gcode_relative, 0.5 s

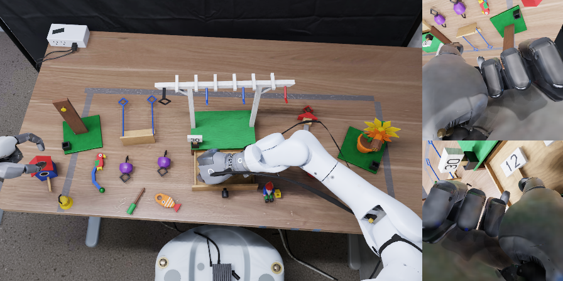R 441 43 57, 50 4 -87, 9 -100 0, 23, tips -45 -150 234, -42 -179 234, -20 -146 137, 1 -146 132, 19 -154 122. L 369 470 280, 15 -50 -85, 93 37 -5, 33, tips -35 148 233, -34 190 234, -8 146 136, 12 148 131, 31 153 121. Camera 26 25 1133, 43 2 -90, 5 -100 0

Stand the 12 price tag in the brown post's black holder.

T1 G91 G1 X2.8 Y1.5 Z-11.9 A-0.1 B0.3 C-0.5 S21.9
T2 G91 G1 X0.0 Y0.0 Z0.0 A0.0 B0.0 C0.0 S35.8
